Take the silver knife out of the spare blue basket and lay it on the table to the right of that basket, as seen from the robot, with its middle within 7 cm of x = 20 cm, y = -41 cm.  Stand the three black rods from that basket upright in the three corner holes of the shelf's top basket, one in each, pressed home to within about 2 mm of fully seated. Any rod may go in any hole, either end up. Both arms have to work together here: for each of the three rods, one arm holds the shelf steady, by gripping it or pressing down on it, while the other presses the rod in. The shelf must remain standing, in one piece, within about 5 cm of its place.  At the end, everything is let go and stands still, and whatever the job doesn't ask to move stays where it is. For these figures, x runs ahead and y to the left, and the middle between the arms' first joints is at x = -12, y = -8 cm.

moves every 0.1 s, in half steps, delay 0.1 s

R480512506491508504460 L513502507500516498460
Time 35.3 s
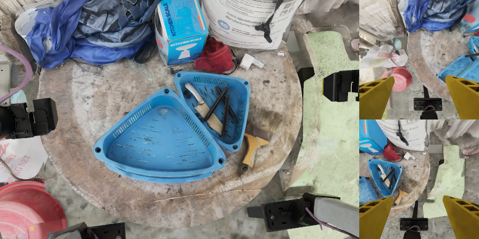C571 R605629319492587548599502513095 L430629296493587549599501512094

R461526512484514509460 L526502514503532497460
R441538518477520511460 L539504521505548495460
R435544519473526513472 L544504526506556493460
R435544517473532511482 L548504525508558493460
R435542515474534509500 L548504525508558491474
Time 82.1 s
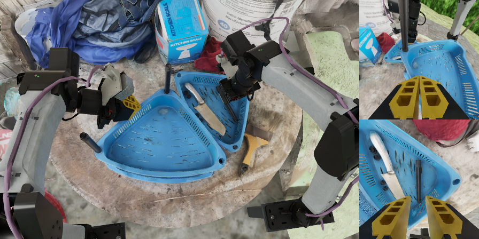C571 R554687334498600506591500542028 L487653309588547507520477405000

R495516515 L495536497489500512500
R495516513 L495536497489500512500
R495516513 L495536497489500512500
R495516513 L495536497489500512500
R496514511 L495538495489500512500
R496506509 L495536497489500512500
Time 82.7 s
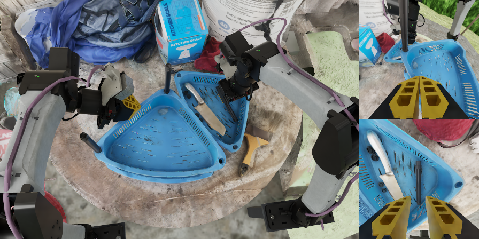C571 R554689335498600506591500542028 L487653309588547507520477405000

R496498507 L495536497489500512500
R497494505 L495536497489500512500
R499494504 L495538495489500512500
R499494504 L495538495489500512500
R499496504 L495536497489500512500
R498496502 L495536497489500512500
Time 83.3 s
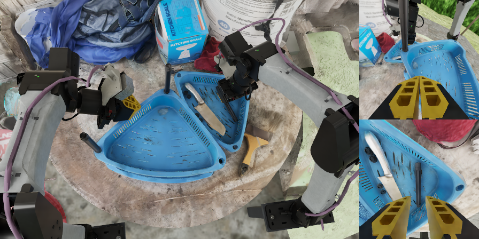C571 R554690336497600506591500542028 L487653309588547507520477405000

L495536497489500512500
L495536497489500512500
L495536497489500512500
R500520500 L495536497489500512500
R500538500 L495536495489500512500
R502552498 L495536497489500512500
R504550493 L495536497489500512500
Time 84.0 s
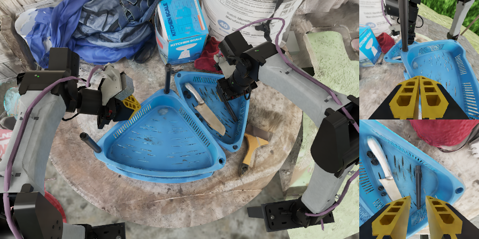C571 R553691337496600508591500542028 L487653309588547507520477405000

R503546495 L495536497489500512500
R503538497 L495536495489500512500
R503536497 L495536497489500512500
R506536493 L495536497489500512500
R506534493 L495536497489500512500
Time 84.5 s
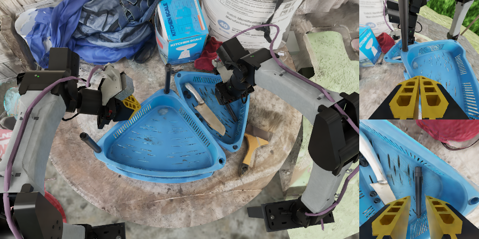C571 R553697337496600508591500542028 L487653309588547507520477405000

R506532493 L495536495489500512500
R504532493 L495536497489500512500
R504534493 L495538497489500512500
R506530491 L495538497489500512500
R506524491 L495536497489500512500
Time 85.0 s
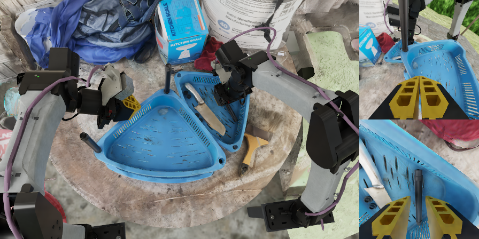C571 R553700337496600508591500542028 L487653309588547507520477405000

R506518489 L495536497489500512500
R506516489 L495538495489500512500
R506516489495500497500 L495536495489500512500
R509516488495500497500 L495536497489500512500
R506514489495500497500 L495536497489500512500
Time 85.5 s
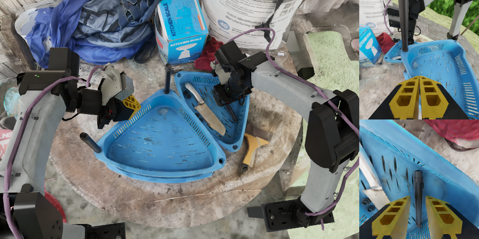C571 R553702337496600508591500542028 L487653309588547507520477405000

R506510491 L495536495489500512500
R503504497 L495536497489500512500
L495536497489500512500
L495536497489500512500
L495536497489500512500
R502500498500500500473 L495538495489500512500
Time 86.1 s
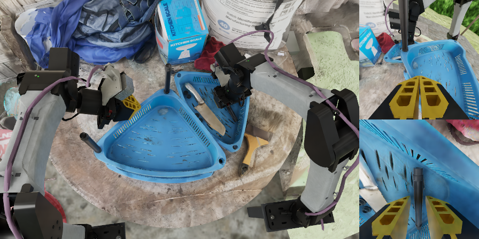C571 R553703336497600507591500542028 L487653309588547507520477405000

R500500500500500500473 L495536495489500512500
R500498500500500500491 L495536497489500512500
R500498500500500500490 L495536495489500512500
R500496502502500502490 L495538497489500512500
R500492502503498505490 L495538497489500512500
R490480500508490518490 L495536497489500512500
R484466499514482530490 L495538495489500512500
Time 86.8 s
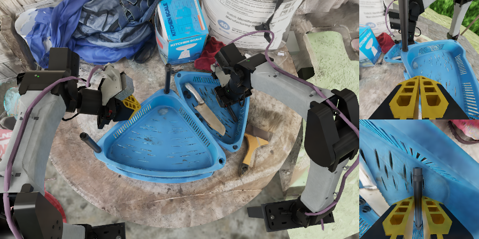C571 R553703336496600506591501542012 L487653309588546507520477405000

R471446494518474539490 L495538497489500512500
R460430494521472543490 L495536495489500512500
R451410490525470546490 L495536495489500512500
R445392488530470549490 L495536497489500512500
R444376484534468552490 L495536497489500512500
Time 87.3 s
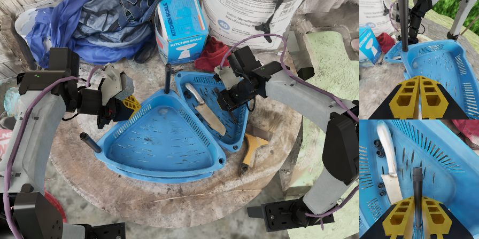C571 R550697332475596510583516554012 L487653309588546507520477405000

R447370478534468552490 L495536495489500512500
R451366469532468552490 L495536497489500512500
R457366462530468551490 L495536497489500512500
R463364453530468551490 L495536495489500512500
R469362446529468553490 L495538497489500512500
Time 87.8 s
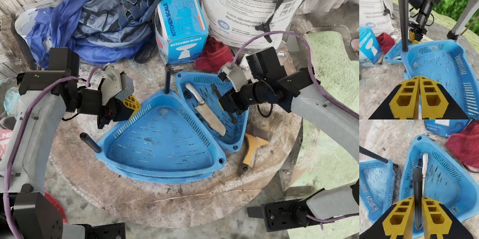C571 R544677326447583518566527570012 L487653309588546507520477405000

R472362439529466553490 L495536497489500512500
R473362433529466553490 L495536495489500512500
R474364429532466552490 L495536497489500512500
R478368424532466552490 L495536495489500512500
R480372420532466552490 L495536497489500512500
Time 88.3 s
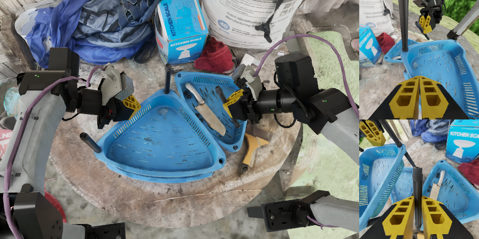C571 R541656314423562517544532584012 L487653309588546507520477405000

R483374419529466553490 L495536497489500512500
R483382417530464551490 L495536497489500512500
R483388417530464551490 L495538497489500512500
R482398414530464551490 L495536495489500512500
R480408410528464551490 L495536495489500512500
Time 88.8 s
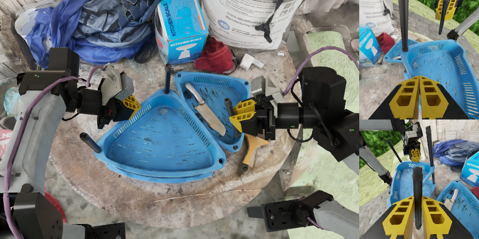C571 R539639300407536509520528594012 L487653309588546507520477405000

R479416409528462551490 L495536497489500512500
R479422416528462549490 L495538497489500512500
R484432439525470538490 L495536497489500512500
R489438446527472536490 L495538497489500512500
R492444449527474535490 L495536497489500512500
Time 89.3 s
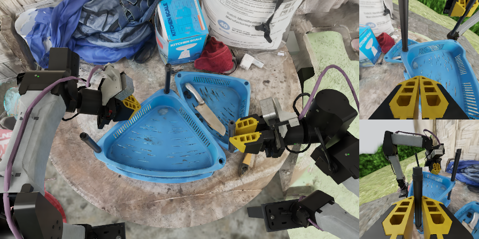C571 R536632287401513494496519598012 L487653309588546507520477405000

R495452448526474532490 L495536495489500512500
R496456452526476532490 L495538497489500512500
R499460459524478530490 L495536497489500512500
R501468467521482525490 L495536497489500512500
R501474478516488520490 L495536497489500512500
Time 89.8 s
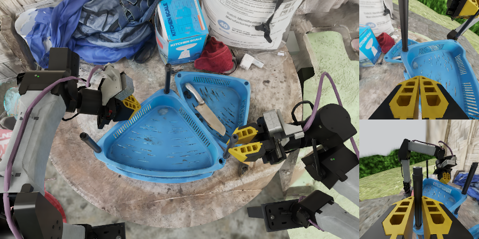C571 R535630280402500482482509598012 L487653309588546507520477405000

R502478482513492517490 L495538495489500512500
R501486484511494515490 L495536497489500512500
R501492486510494512490 L495538495489500512500
R501488488508496510490 L495536495489500512500
R503482488507496508490 L495536497489500512500
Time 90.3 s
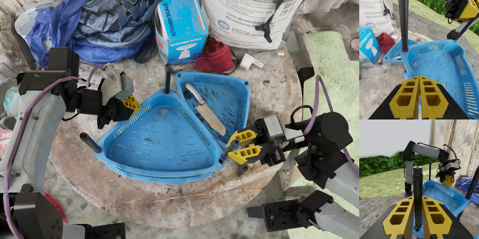C571 R535632279403495477477504597012 L487653309588546507520477405000

R503478488507496508490 L495536497489500512500
R503480488505498505490 L495538497489500512500
R502482490505498505490 L495536497489500512500
R502484492503498505490 L495536497489500512500
R502484492503498505490 L495538497489500512500
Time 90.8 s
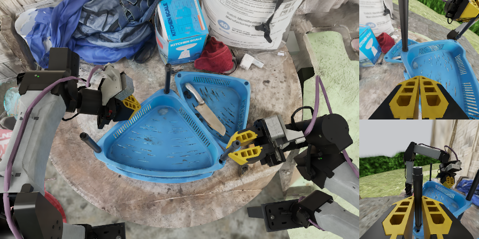C571 R535631279403494476476503597012 L487653309588546507520477405000

R500486492 L495538497489500512500
R501492494 L495536495489500512500
R501494496 L495536495489500512500
L495538497489500512500
L495536497489500512500
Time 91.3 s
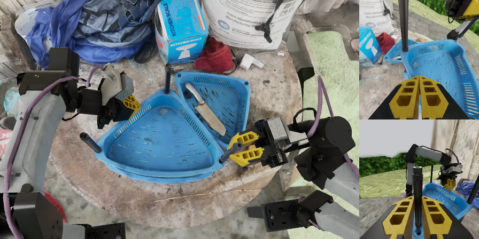C571 R535629278403492475475501597012 L487653309588546507520477405000

L495536495489500512500
L495536497489500512500
R500508500502500500490 L495538497489500512500
R500516500 L495536495489500512500
R500524500 L495536495489500512500
R500532500 L495536497489500512500
R498530502 L495538497489500512500
R498528502 L495536495489500512500
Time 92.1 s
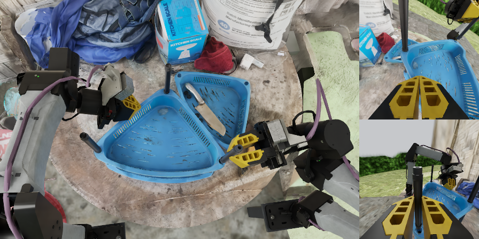C571 R535632277403492475475500597012 L487653309588546507520477405000

R498520502 L495536495489500512500
R498520502 L495536497489500512500
R497522503 L495536497489500512500
R497528503497500495490 L495536497489500512500
R498532502491500492490 L495538495489500512500
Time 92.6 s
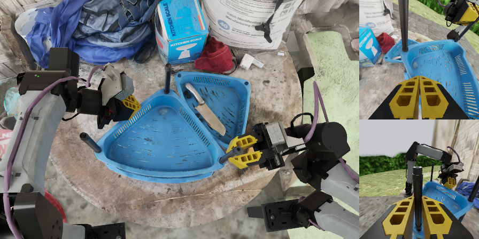C571 R535633277404491475475498597012 L487653309588546507520477405000

R498532502491498492490 L495538497489500512500
R498530502491498492490 L495536497489500512500
R498530502491498492490 L495536497489500512500
R498530502491498492490 L495536495489500512500
R498530502491498492490 L495536495489500512500
R498530502491498492490 L495536497489500512500
R498530502490500492490 L495536497489500512500
R498530502490500492490 L495536495489500512500
R498528502490500492490 L495536497489500512500
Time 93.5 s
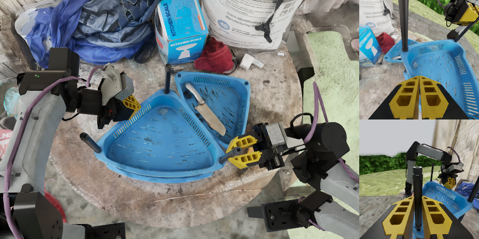C571 R535634277403492475475497597012 L487653309588546507520477405000

R498522502491498492490 L495536497489500512500
R498514500493498494490 L495536497489500512500
R498512500493498494490 L495536497489500512500
R498524498488496491490 L495536495489500512500
R498538498482496488490 L495536497489500512500
R499556496475494482490 L495536495489500512500
R500572492466492476490 L495536497489500512500
R502568490468492479490 L495536497489500512500
R502562490470492479490 L495536497489500512500
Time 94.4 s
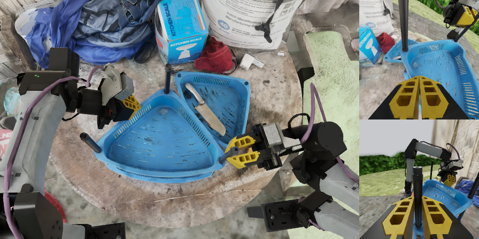C571 R535636277403493476476499597012 L487653309588547507520477405000

R503560488470492479490 L495536497489500512500
R502560490470492479490 L495536497489500512500
R502542492479494485490 L495536497489500512500
R501526494486496491490 L495536497489500512500
R501508496495498497490 L495536497489500512500
R500494498502498502490 L495536497489500512500
L495536497489500512500
L495536495489500512500
L495536497489500512500
L495536497489500512500
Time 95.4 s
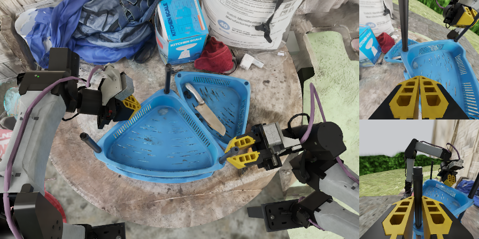C571 R535636277403493476476499597012 L487653309588547507520477405000

L495536497489500512500
L495536497489500512500
L495536495489500512500
L495536497489500512500
R500498500498500500524 L495536497489500512500
R500496500500500500524 L495536495489500512500
R502492502500500500518 L497522497492500509500
R505484503 L498508498495500505500
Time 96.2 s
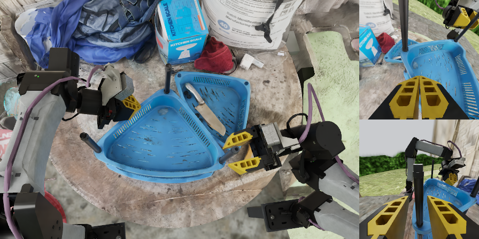C571 R535637277403494475475501597034 L487653309588546507520477405000

R511480504504504501500 L498494500497500503500
R517476508506506499500 L500482500500500502500
R523476515497514493500 L500468500
R526476522492520490500 L500452500
R523486538485528484500 L499444504
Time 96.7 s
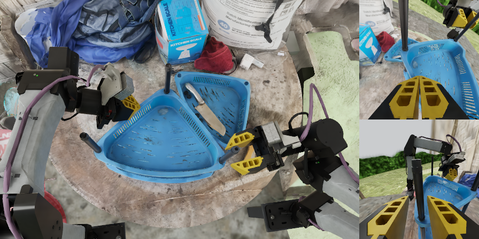C571 R537638277403497477477508597034 L487651309587548507521477405000

R520500551480532479500 L497446503504500499500
R510514568479536473500 L489462502504500501500
R506524575480538467500 L483474503505500503500
R499530580484536462500 L479480504509502506500
R498538585486536458500 L474482509511500506500
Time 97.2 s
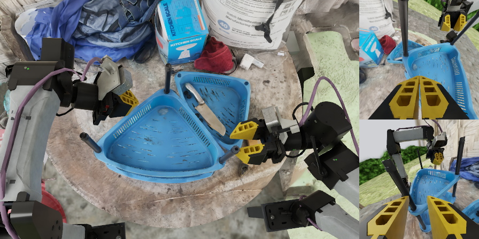C571 R539641286401511493496526596034 L486645309586550508521479404000

R495542589489532455500 L473482511511500506500
R495542589494530454500 L475484511510500508500
R498522565501520465500 L482486508509500506500
R497520563503518466500 L482486508509502504500
R492520568504516464500 L479486510509500504500
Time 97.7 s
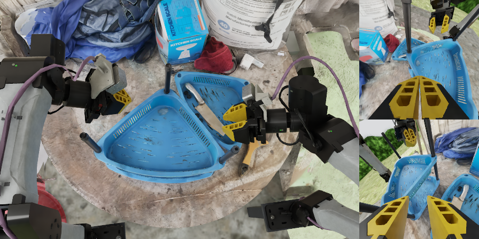C571 R538652301408538505521538590034 L482644310583554510522484404000

R491510561506514473500 L481484510509500504500
R492516568504514470500 L481484510509500504500
R493518572503516466500 L479484510511502504500
R490508567506512473500 L481484510509500504500
R489514569505514468500 L479486510509500504500
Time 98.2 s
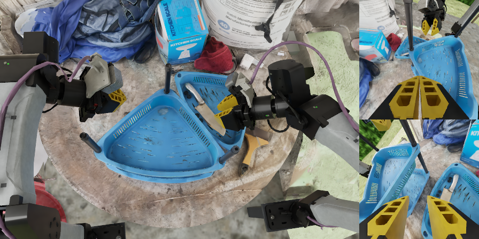C571 R535660311419558508536538586034 L479643310581557512522489403000

R491520572501516465500 L479486510509500504500
R490510563504512472500 L484486509509500504500
R492518568502514470500 L481484510509500504500
R496526569500516463500 L479484510511502504500
R491514560502514472500 L481484510509500504500
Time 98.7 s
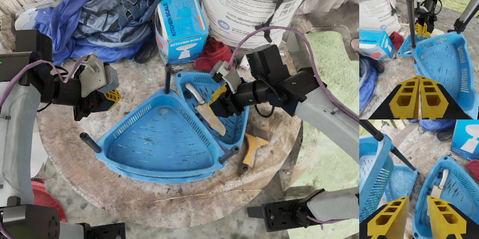C571 R533667321434574509549533581034 L476642311579560515523494403000

R493522560500516469500 L479484510509500504500
R498528559497520465500 L479486510509500504500
R494534568497522458500 L475482511511500506500
R494542566496524454500 L473482513511500506500
R505528542497520467500 L481486510509502504500
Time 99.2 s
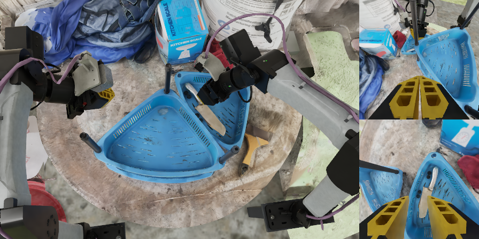C571 R530676332454588509561524575034 L472641312576563518524499403000

R511524535497522467500 L482488508509502504500
R512520529497522467500 L482488506507502504500
R505516534500520469500 L482486508509500504500
R507520524500518471500 L482486508509500504540
R513518515500518471500 L484486509507500504540
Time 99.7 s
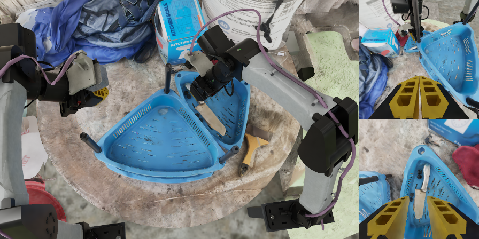C571 R529684336475597507572513568034 L469640313573565520523504403007

R513510517503518476500 L484484509507500504535
R508506518505516478500 L486484509508500502511
R509502516505514485500 L488488508506500501506
R506502518504510489500 L486488507506500501500
R504504517506508491500 L484486509508500502500
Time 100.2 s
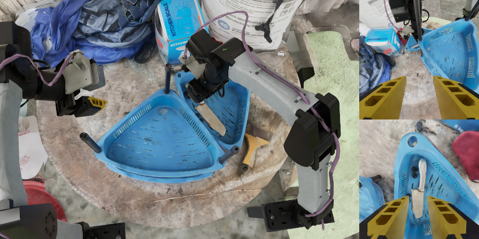C571 R531689336489599506578505562034 L467639313571567522523507403049

R500504518506506493500 L481486510509500504500
R498500518507506495500 L486488507508500502500
R496494518506504499500 L490488506506500501500
R498488518508504500500 L494488507
R496488520508502502500 L495488505
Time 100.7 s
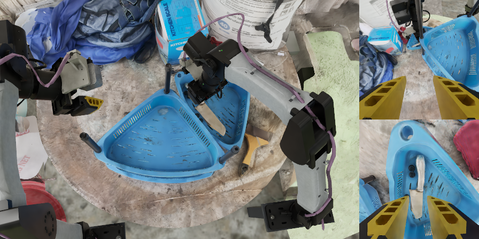C571 R531691336493600505579502561034 L465639314570568523523510403049

R496488520508502502500 L495488505
R496488520508502502500 L497488505
R496490518506502501500 L497490505
R499494512 L499494504
R501500506
